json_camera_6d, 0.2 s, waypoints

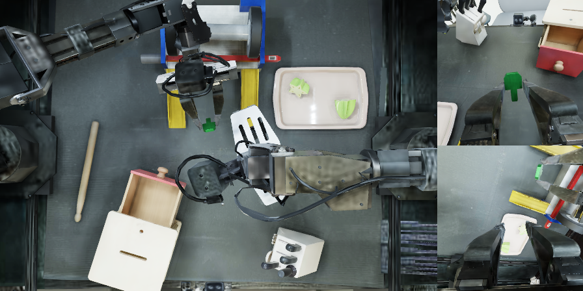R 62 -1 632, -9 -14 99, -35 -92 -16, 27. L -21 -48 712, 18 88 43, -98 17 6, 25. Camera 854, 1 -3 -100
{"right": {"position": [0.062, -0.001, 0.632], "rotation": [-0.932, 0.360, -0.031, -0.351, -0.923, -0.161], "gripper": 0.027}, "left": {"position": [-0.021, -0.048, 0.712], "rotation": [0.022, 0.438, -0.899, -0.984, 0.170, 0.059], "gripper": 0.025}}

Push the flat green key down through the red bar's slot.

{"right": {"position": [0.042, -0.002, 0.635], "rotation": [-0.947, 0.321, -0.027, -0.300, -0.908, -0.292], "gripper": 0.027}, "left": {"position": [-0.017, -0.049, 0.707], "rotation": [0.000, 0.423, -0.906, -0.983, 0.168, 0.078], "gripper": 0.014}}
